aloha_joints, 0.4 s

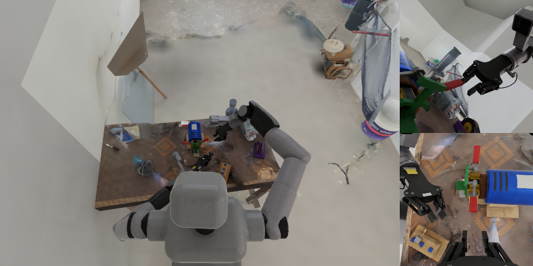R joints 88 32 -101 -61 46 11 68, 507 -62 208, -9 57 -82, 99 12 -2, 23. L joints -4 31 49 -94 -71 -15 -17, 423 -29 159, 69 -72 8, -55 -45 71, 19. Camera -120 -3 1292, 52 3 -85, 1 -100 -3
[-0.065, 0.540, 0.862, -1.636, -1.236, -0.263, -0.293, 0.27, 1.534, 0.554, -1.768, -1.071, 0.795, 0.198, 1.180, 0.33]

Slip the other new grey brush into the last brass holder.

[-0.311, 0.582, 0.967, -1.355, -0.991, -0.247, -0.756, 0.39, 1.534, 0.554, -1.768, -1.071, 0.795, 0.198, 1.180, 0.31]
